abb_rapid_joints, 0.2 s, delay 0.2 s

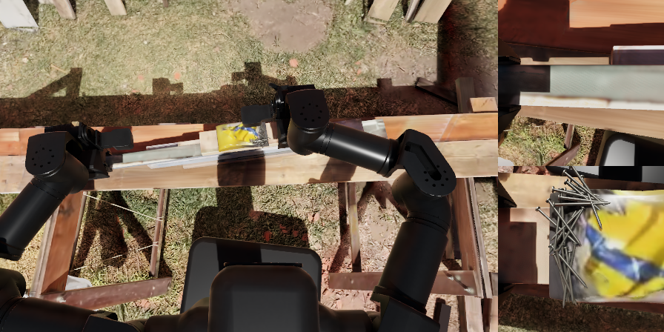R joints -86 -30 92 -97 -5 61 81, 497 -102 125, 0 0 -100, 99 11 0, 66. L joints -82 77 -91 -107 1 37 -82, 426 430 101, 0 0 -100, -99 -12 0, 40. Camera 158 13 1015, 26 -1 -97, -2 -100 0
T_ROB_R: MoveAbsJ [-86.3,-29.6,91.9,-97.3,-5.5,61.4,81.4], vmax, fine, tool0;
T_ROB_R: g_MoveTo 65.9;
T_ROB_L: MoveAbsJ [-81.8,77.4,-90.8,-107.4,0.6,37.1,-82.3], vmax, fine, tool0;
T_ROB_L: g_MoveTo 40.4;

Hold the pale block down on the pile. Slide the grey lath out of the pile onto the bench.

T_ROB_R: MoveAbsJ [-85.9,-29.6,91.9,-97.3,-5.4,61.5,81.1], vmax, fine, tool0;
T_ROB_R: g_MoveTo 24.9;
T_ROB_L: MoveAbsJ [-81.8,79.9,-90.9,-104.0,0.2,32.2,-82.1], vmax, fine, tool0;
T_ROB_L: g_MoveTo 0.0;
